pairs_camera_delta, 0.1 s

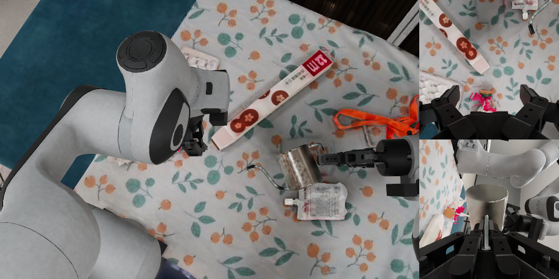R 237 40 946, -100 3 0, 0 -10 -99, 5. L -13 -28 931, 24 28 93, -4 96 -28, 85. Camera 1091, 0 -27 -96

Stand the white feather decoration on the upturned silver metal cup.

R: position x=-2 y=-3 z=-1 rotation rx=-25.3 ry=+0.1 rz=-0.4 grip=-5 | L: position x=-42 y=+3 z=+43 rotation rx=+0.4 ry=-3.3 rz=+0.9 grip=+1
